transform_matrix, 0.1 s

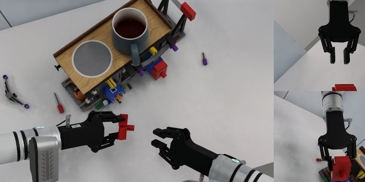R 276 -71 164, 68 60 -43, 69 -32 64, 22. L 327 4 148, 0 -91 -42, -72 29 -63, 36. Camera 166 10 922, 28 -9 -96, -29 -96 0
right matrix: -0.246 0.693 0.677 0.276 0.734 -0.323 0.597 -0.071 0.632 0.645 -0.430 0.164; gripper: 0.022
left matrix: -0.692 -0.722 -0.003 0.327 -0.301 0.293 -0.908 0.004 0.656 -0.627 -0.420 0.148; gripper: 0.036

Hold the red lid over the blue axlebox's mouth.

right matrix: -0.246 0.694 0.677 0.276 0.734 -0.322 0.597 -0.071 0.633 0.644 -0.430 0.164
left matrix: -0.717 -0.696 -0.038 0.323 -0.266 0.325 -0.908 -0.010 0.644 -0.641 -0.418 0.147; gripper: 0.025
